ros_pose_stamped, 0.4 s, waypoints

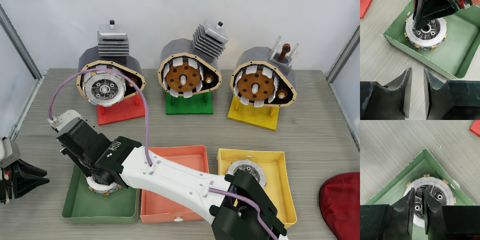R 323 248 104, 49 59 -64, 77 -64 0, 9. L 262 337 132, 49 -75 -44, -84 -55 -1, 17. Camera 4 0 709, 60 1 -80, 2 -100 0
right_pose: {position: {x: 0.3228, y: 0.2481, z: 0.1041}, orientation: {x: -0.819, y: -0.386, z: -0.384, w: 0.181}}
right_gripper: {position: 0.0090}
left_pose: {position: {x: 0.2623, y: 0.3373, z: 0.1317}, orientation: {x: 0.745, y: -0.406, z: 0.467, w: 0.249}}
left_gripper: {position: 0.0174}

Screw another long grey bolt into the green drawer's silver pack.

right_pose: {position: {x: 0.3264, y: 0.2390, z: 0.0971}, orientation: {x: -0.827, y: -0.382, z: -0.365, w: 0.192}}
right_gripper: {position: 0.0000}
left_pose: {position: {x: 0.2626, y: 0.3372, z: 0.1311}, orientation: {x: 0.745, y: -0.407, z: 0.465, w: 0.250}}
left_gripper: {position: 0.0179}
